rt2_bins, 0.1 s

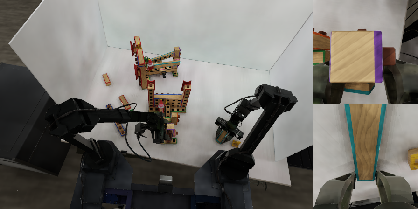R 171 -298 16, -40 28 -87, -58 -81 1, 31. L 140 -7 130, 4 -50 -87, -100 -6 -1, 43. Camera -197 31 996, 50 3 -87, 7 -100 1

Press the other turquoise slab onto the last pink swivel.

0 128 128 133 127 128 128 255 128 128 128 128 128 128 255
